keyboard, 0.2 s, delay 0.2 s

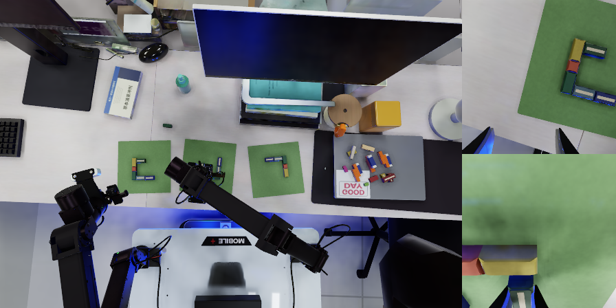R -81 936 37, 3 97 25, -100 1 9, 14. L -368 828 -37, -10 91 40, 96 -1 27, 44. Camera 958, 3 100 9, 100 -3 0

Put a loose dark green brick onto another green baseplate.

R> a1 f4 s1 x14
